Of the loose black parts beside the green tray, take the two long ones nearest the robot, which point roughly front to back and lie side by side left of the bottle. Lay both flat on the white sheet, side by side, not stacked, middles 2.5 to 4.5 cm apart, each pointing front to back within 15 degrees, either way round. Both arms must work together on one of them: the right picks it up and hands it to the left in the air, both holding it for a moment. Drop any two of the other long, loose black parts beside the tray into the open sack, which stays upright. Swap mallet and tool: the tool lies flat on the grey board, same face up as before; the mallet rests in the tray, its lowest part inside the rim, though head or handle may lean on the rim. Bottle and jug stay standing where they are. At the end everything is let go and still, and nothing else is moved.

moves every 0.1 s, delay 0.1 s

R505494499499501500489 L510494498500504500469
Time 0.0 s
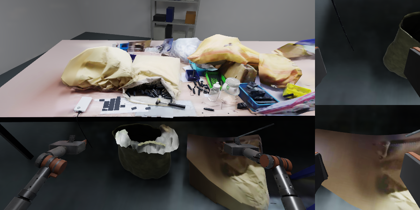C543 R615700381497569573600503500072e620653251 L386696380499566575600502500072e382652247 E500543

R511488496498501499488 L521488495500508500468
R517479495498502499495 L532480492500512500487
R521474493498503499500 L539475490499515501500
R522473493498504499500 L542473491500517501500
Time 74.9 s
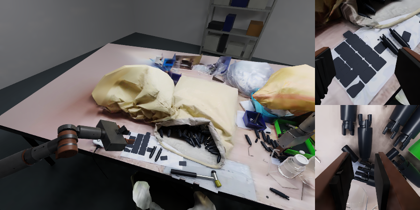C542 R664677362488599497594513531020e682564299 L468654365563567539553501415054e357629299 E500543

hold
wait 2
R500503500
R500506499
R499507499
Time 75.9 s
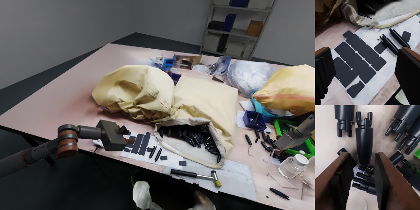C542 R663682361488599497594513530020e681566300 L468654365563567539553501415054e357629299 E500543

R499507499
R500507500
R499507500
R499506500
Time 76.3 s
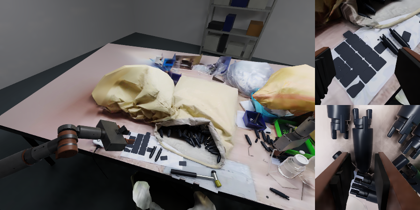C542 R663684362488599497595513530020e680568301 L468654365563567539553501415054e357629299 E500543

R499504499
R500503499499500500481
R500501500499500500481
R500500500500500500484
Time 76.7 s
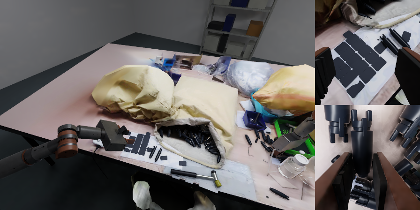C542 R663685362487599496595513529018e680568301 L468654365563567539553501415054e357629299 E500543

R500500500500500500484
R500500500500500500484
R501488499
R503475498
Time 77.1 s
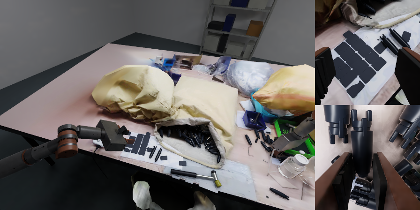C542 R663683360487599495595513530018e681566300 L468654365563567540553501415054e357629299 E500543

R502462499
R498454500
R483458497503496500490
R470464494505493501490
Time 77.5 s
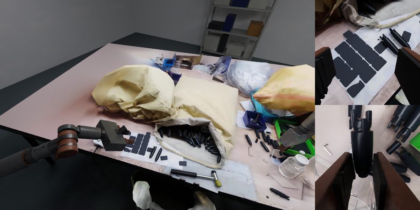C542 R660668359488599496594513532018e684560295 L468654365563567539553501415054e357629299 E500543

R465468491505492502490
R464469490505492502490
R462469490505492501490
R462469492505491501490
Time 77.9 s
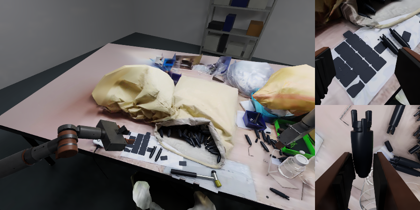C542 R644655354486599501589512544018e687555289 L468654365563567539553501415054e357629299 E500543

R463469492505491502490
R463469490505492502490
R462470490505492501490
R461470490505491501490
